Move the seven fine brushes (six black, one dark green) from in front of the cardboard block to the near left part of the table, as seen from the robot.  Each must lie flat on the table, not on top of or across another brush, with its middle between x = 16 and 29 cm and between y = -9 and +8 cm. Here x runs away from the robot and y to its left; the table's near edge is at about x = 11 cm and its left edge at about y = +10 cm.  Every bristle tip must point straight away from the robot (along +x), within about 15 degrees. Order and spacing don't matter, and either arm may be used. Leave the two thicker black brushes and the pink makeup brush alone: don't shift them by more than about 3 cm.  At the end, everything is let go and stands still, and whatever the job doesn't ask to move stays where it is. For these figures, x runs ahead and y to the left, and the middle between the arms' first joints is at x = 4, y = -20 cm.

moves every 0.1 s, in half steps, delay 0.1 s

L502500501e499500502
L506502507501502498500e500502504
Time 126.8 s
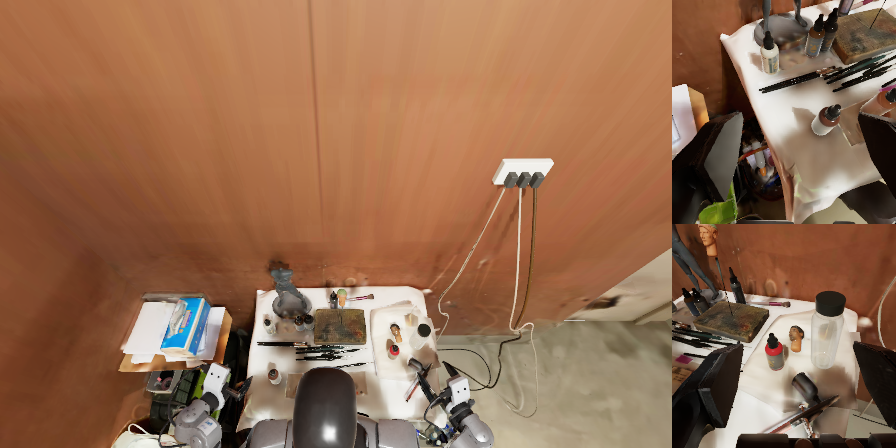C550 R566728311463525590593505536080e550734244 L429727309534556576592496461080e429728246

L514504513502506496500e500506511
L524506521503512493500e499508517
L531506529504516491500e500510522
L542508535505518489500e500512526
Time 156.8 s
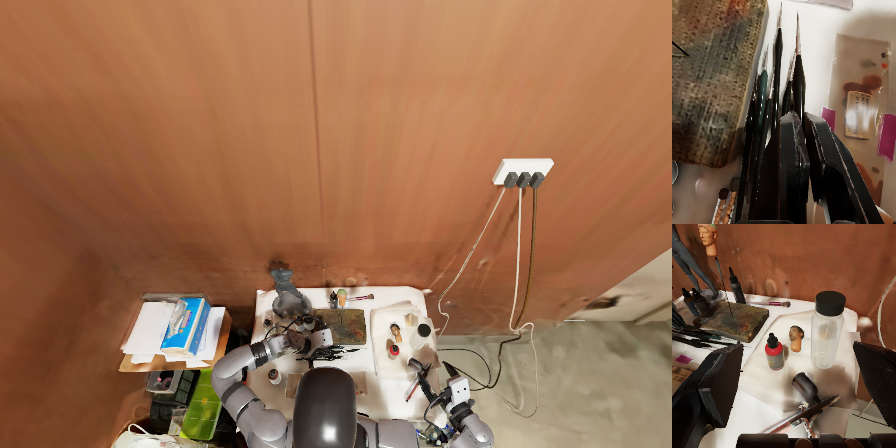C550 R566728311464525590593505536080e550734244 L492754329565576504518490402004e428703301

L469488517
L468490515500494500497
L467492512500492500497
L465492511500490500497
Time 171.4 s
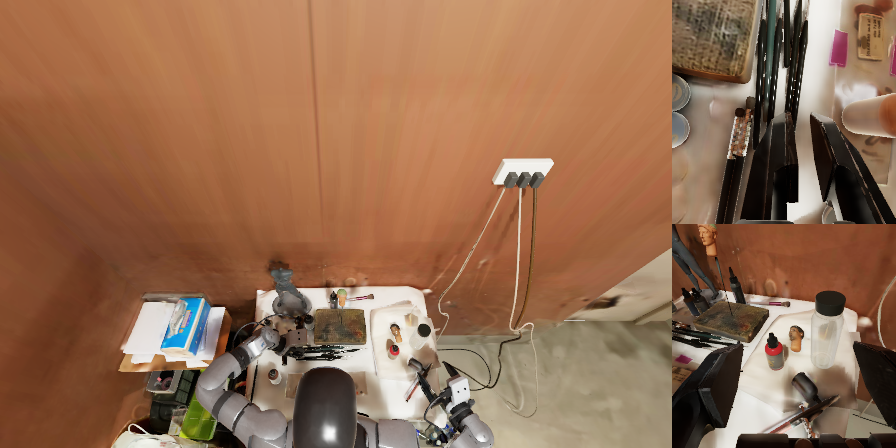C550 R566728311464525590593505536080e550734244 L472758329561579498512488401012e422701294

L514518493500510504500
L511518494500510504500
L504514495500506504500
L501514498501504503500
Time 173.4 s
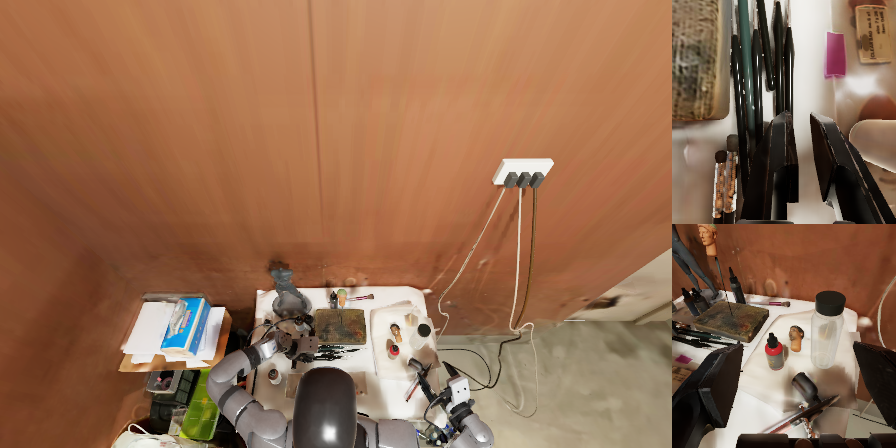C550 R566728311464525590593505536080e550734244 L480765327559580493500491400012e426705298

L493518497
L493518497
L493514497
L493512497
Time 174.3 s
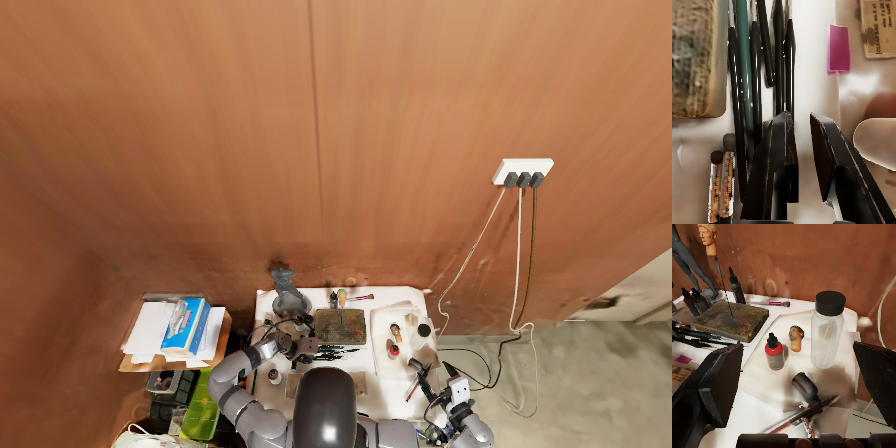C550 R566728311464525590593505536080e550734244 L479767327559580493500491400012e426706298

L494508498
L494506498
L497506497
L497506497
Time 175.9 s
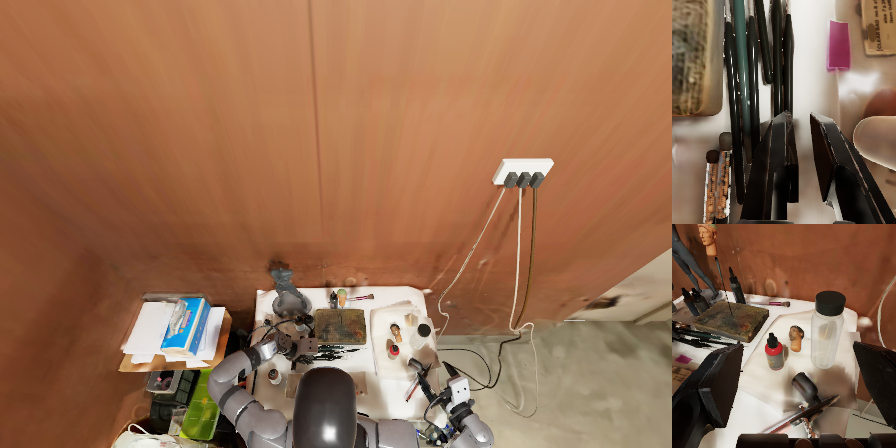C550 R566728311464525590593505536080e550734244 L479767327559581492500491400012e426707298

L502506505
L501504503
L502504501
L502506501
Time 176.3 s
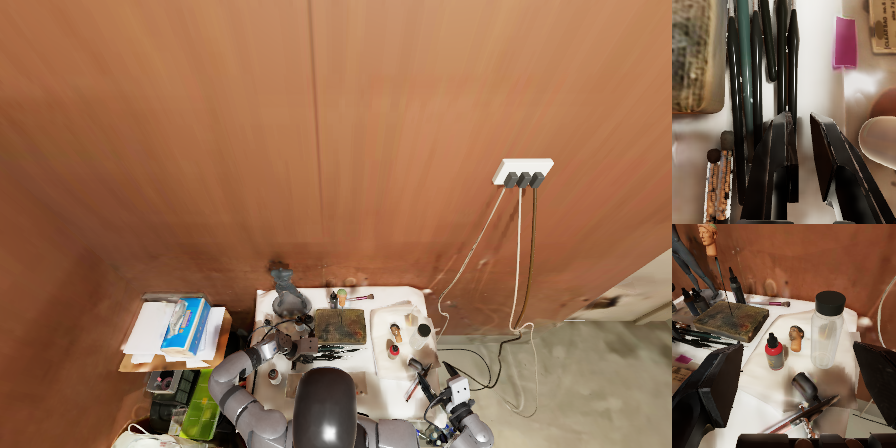C550 R566728311464525590593505536080e550734244 L479768327558581493502491400012e427707299

L502506501
L502506501
L501506498
L502506496
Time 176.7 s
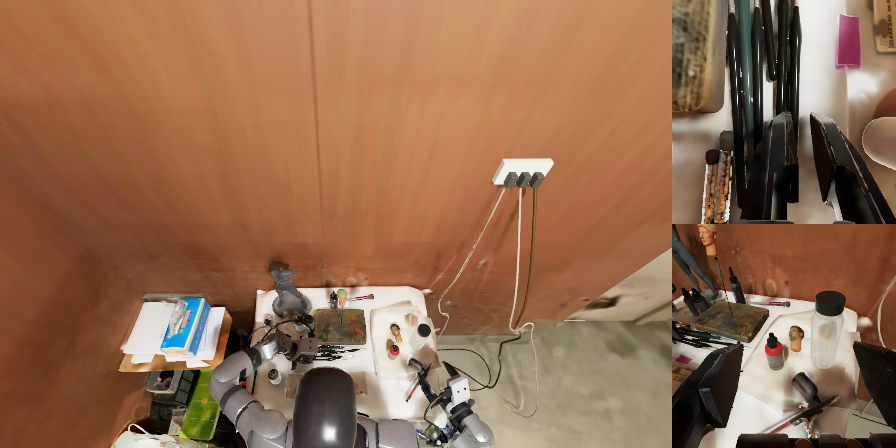C550 R566728311464525590593505536080e550734244 L479769327559581493502490400012e427708299

L502504494
L502502494
L503502493
L504502491
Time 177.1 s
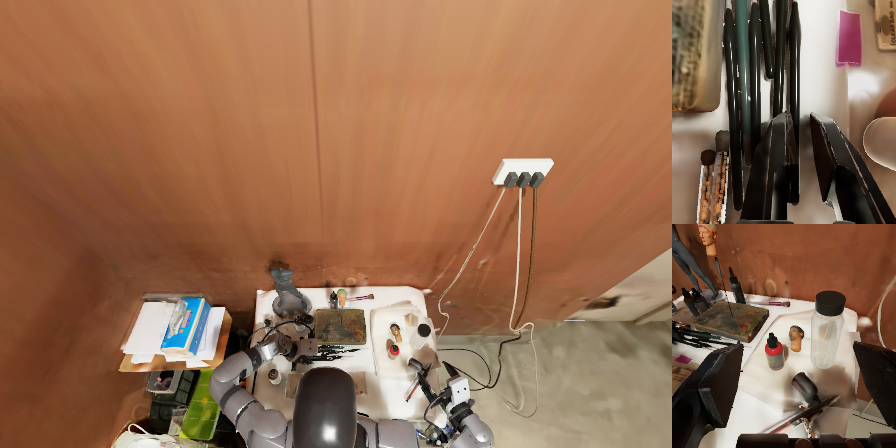C550 R566728311464525590593505536080e550734244 L479770327559581494502491400012e427708298

L501504492
L501506492
L499510493
L499510493
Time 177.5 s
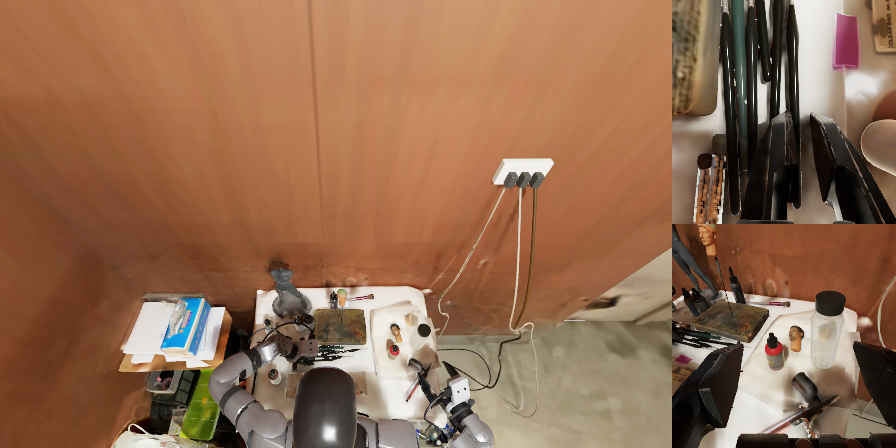C550 R566728311464525590593505536080e550734244 L479770326559580494502491400012e427708298

L499510493
L497508492
L497508492
L497508492
L497508492
L497508492
L497508492
L496508494
L496508494497498503488
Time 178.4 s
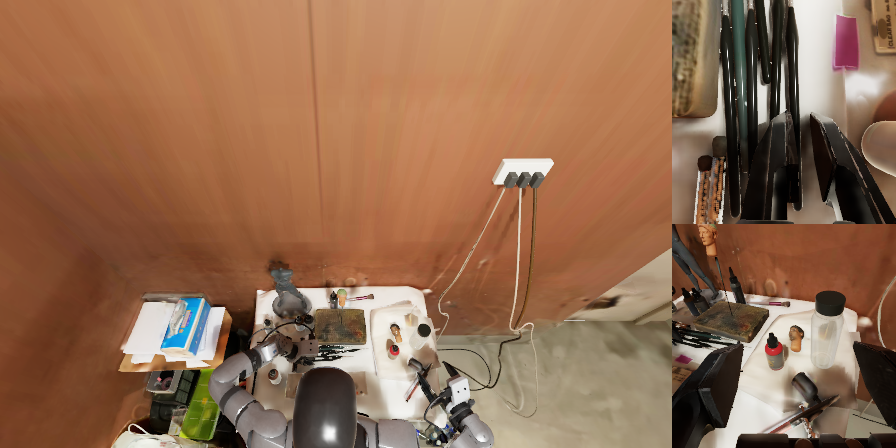C550 R566728311464525590593505536080e550734244 L480770326560580494501492400012e427708298

L498508495497498503488
L498508490
L498508490
L498508490
L498496490
L499486491
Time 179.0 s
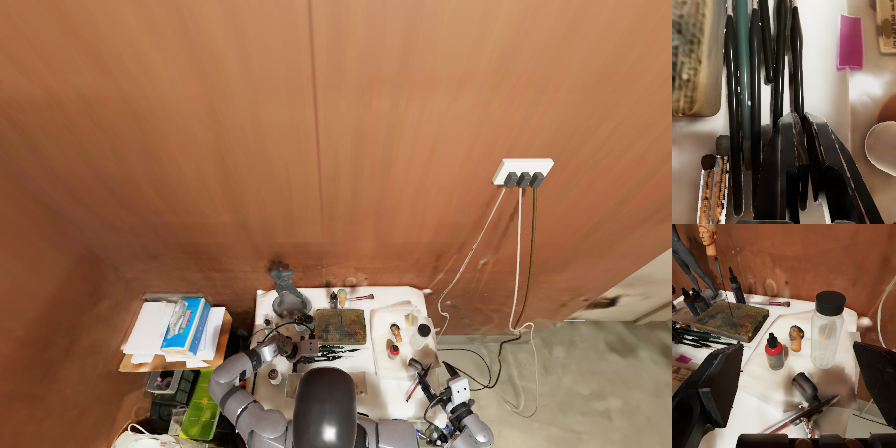C550 R566728311464525590593505536080e550734244 L480770327559580496502493400004e427708298

L499472493
L501460498
L504466502
L507480503
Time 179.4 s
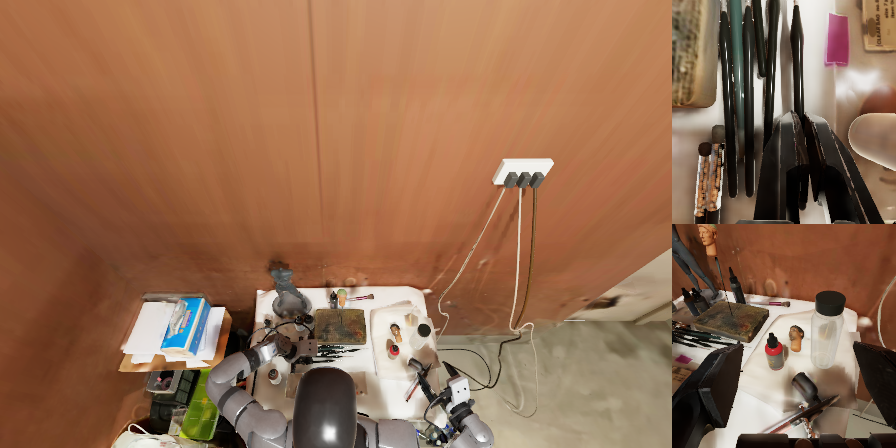C550 R566728311464525590593505536080e550734244 L478767325557582494503490401004e426706298

L509488504
L506488507
L507488505
L506488507
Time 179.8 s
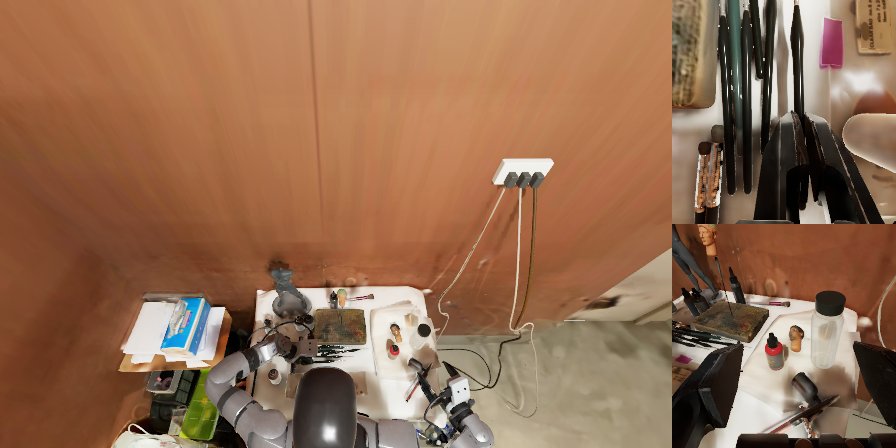C550 R566728311464525590593505536080e550734244 L478766325557582493503490401004e425705297

L506488507
L506490507
L506490507
L506490507
L506490507
L506490507
L506490507
L505492504
L503496503
hold
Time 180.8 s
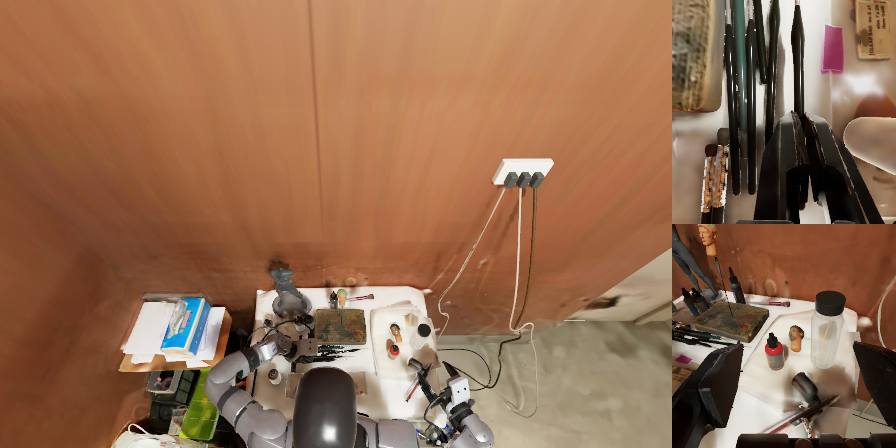C550 R566728311464525590593505536080e550734244 L479765325558581494503491400004e425705297

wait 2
L484478506500492500497
L467460510498484499497
L461460510498482499497
L470474505496486498497
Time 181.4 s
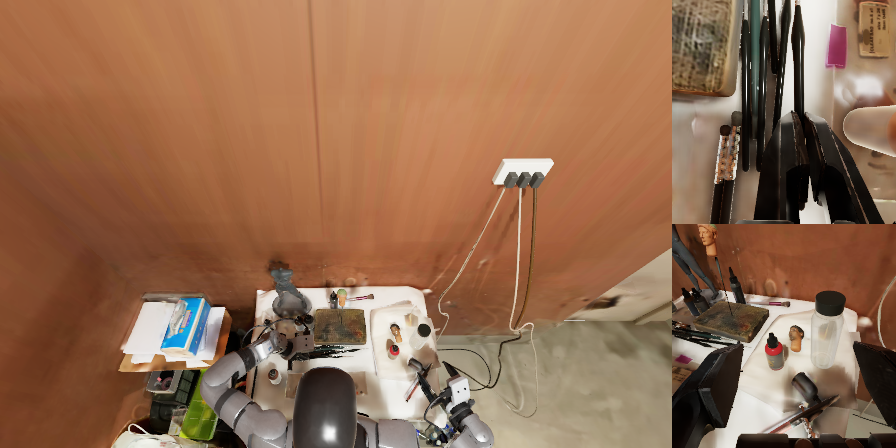C550 R566728311464525590593505536080e550734244 L475761327558581498509491401004e423702295

L474482504498488499497
L473484506497488501497
L472484505497486501497
L477488503498488499497
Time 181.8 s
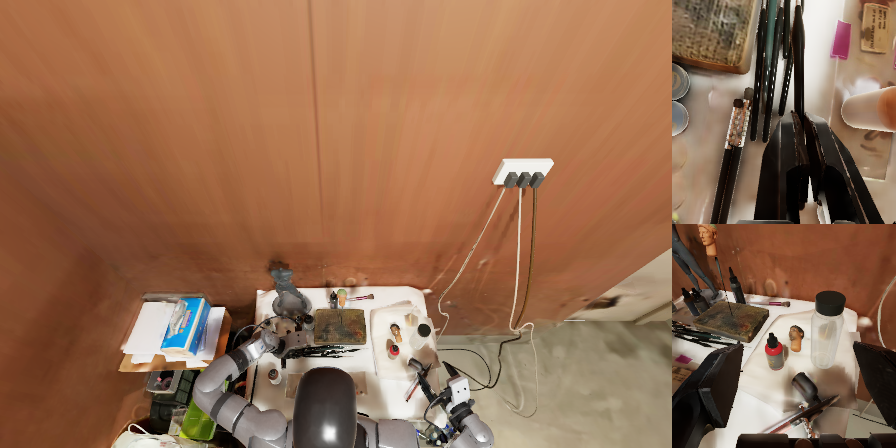C550 R566728311464525590593505536080e550734244 L470758328558581501517490402004e421699292

L473488502498488499497
L473488502498486499497
L470490500498484499497
L470490500498484499497
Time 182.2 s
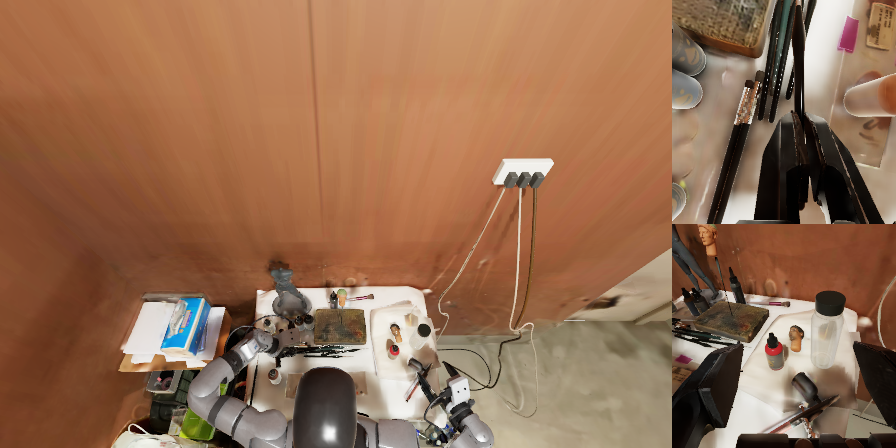C550 R566728311464525590593505536080e550734244 L465755329558581506524489404004e420697289

L468492499497484501497
L472492499497486501497
L472494495497484501497
L470496494498482499497
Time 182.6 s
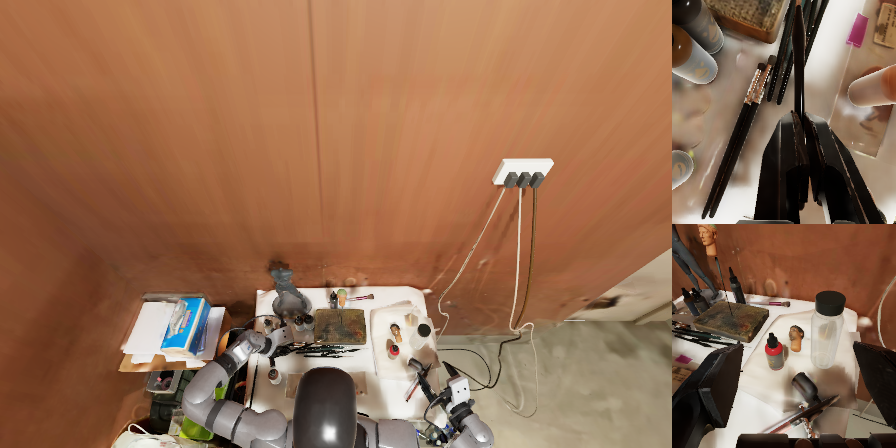C550 R566728311464525590593505536080e550734244 L460753330557581511533489406004e418695286

L466496492498478499497
L466496492498480499497
L470496494498482499497
L471500492499480502497
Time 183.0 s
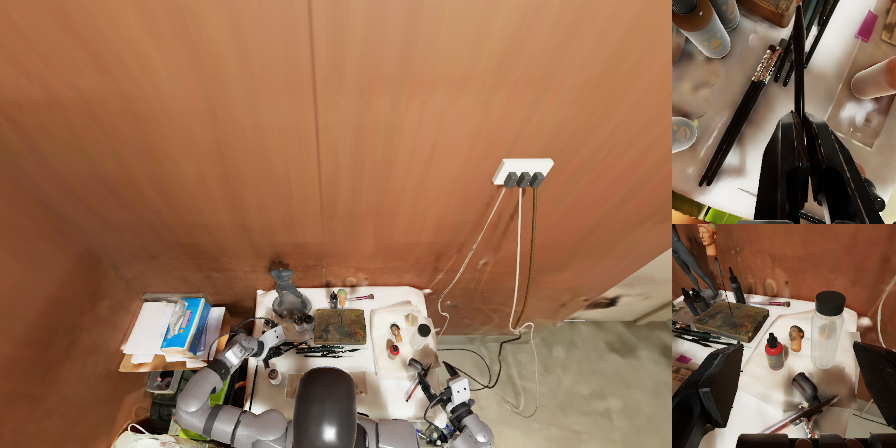C550 R566728311464525590593505536080e550734244 L454752329556581517543489411004e417692282

L470502489499478502497
L468502484497476501497
L466504483497476501497
L476504485498484499497
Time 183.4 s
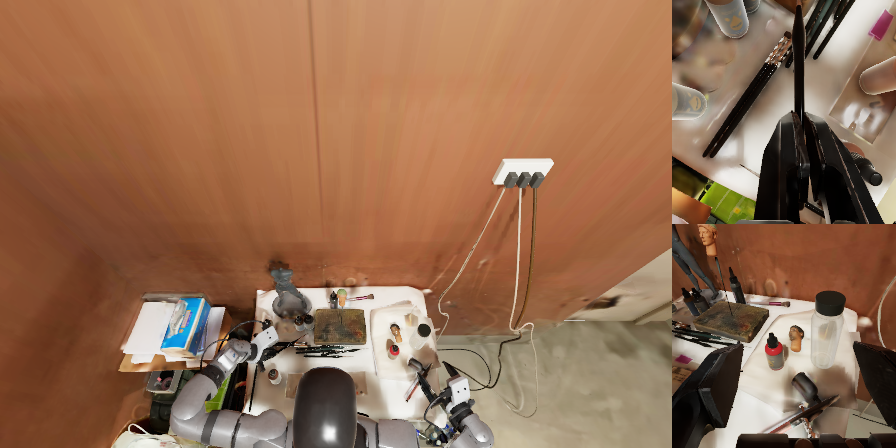C550 R566728311464525590593505536080e550734244 L449750328553581525554490417004e416690277

L475508483497482501497
L474508480497478501497
L467510475496474500497
L471510477496476500497
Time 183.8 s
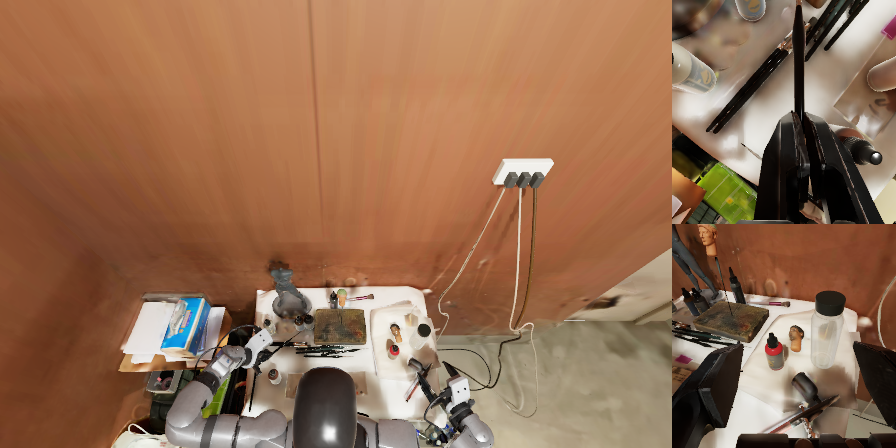C550 R566728311464525590593505536080e550734244 L445750327549581531564491423004e416688273

L472512475497476501497
L473514471497474501497
L472516469497472501497
L478516471496476500497
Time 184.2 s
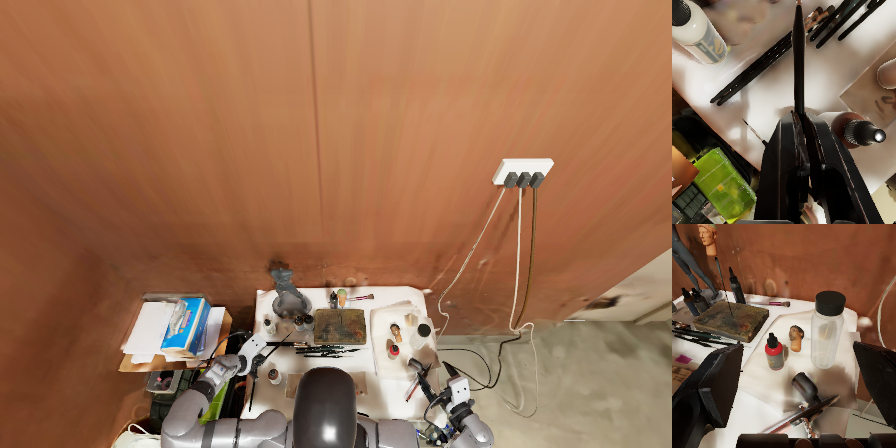C550 R566728311464525590593505536080e550734244 L440751324544581538574492433004e416685269

L478516469497476503497
L479518467497474503497
L477520462495470502497
L482520466496476500497
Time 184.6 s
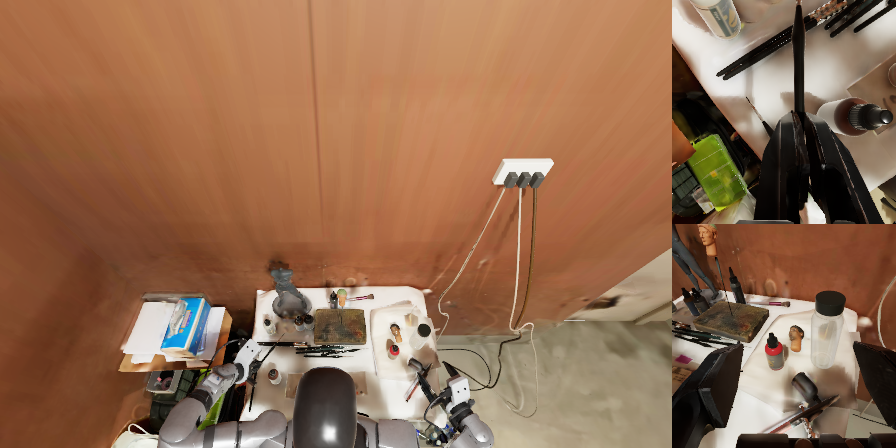C550 R566728311464525590593505536080e550734244 L437752320536581546584493446004e417683265

L483522464496476500497
L483524462495474502497
L482526460495470502497
L486524461495474502497
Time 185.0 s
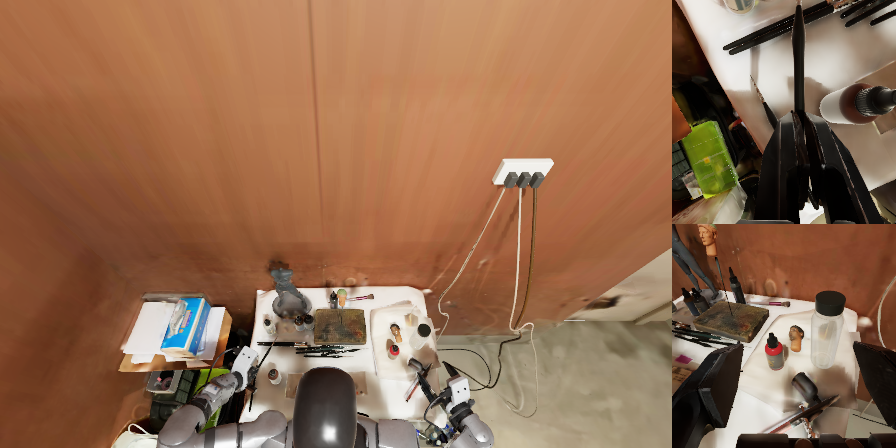C550 R566728311464525590593505536080e550734244 L435754317530581550590494456004e418681263

L489524460495476502497
L489526459495474502497
L489530454495472502497
L490528457495474502497
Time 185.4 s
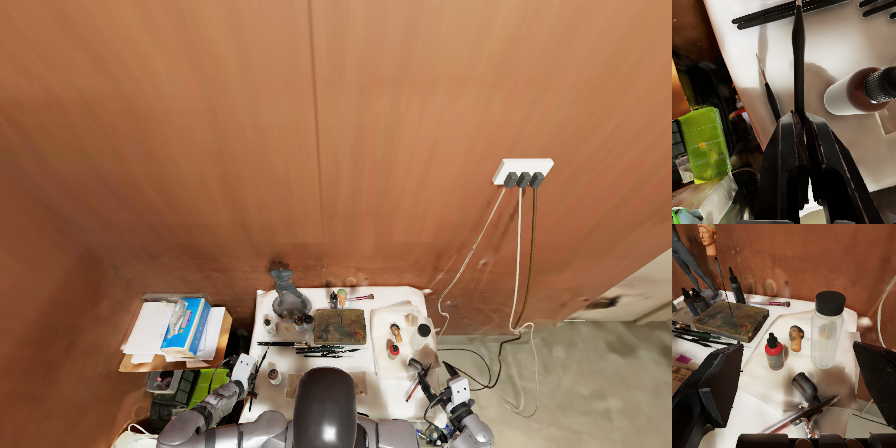C550 R566728311464525590593505536080e550734244 L433757312520581555596496471004e418681262

L492528457492476503497
L496530457492476503497
L499532456493478501497
L499528461493482501497
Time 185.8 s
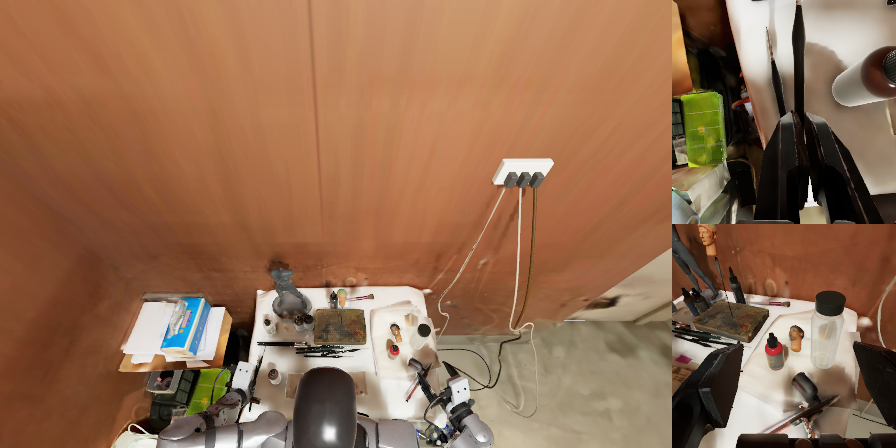C550 R566728311464525590593505536080e550734244 L432760309513581557598497482004e418682263

L498526464493484501497
L498526464493486501497
L500528463491488501497
L500524465493490501497
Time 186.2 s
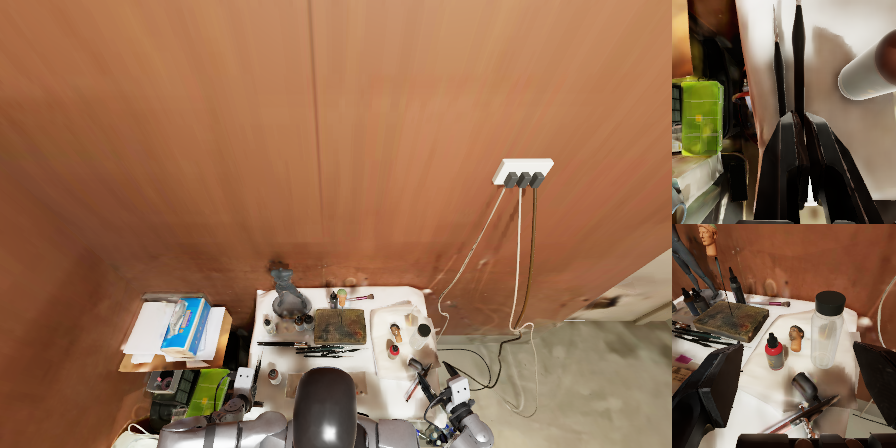C550 R566728311464525590593505536080e550734244 L432763307507581558600497491004e417684265

L498524469492492503497
L497524471492494503497
L495524472490496502497
L495524472491496501497
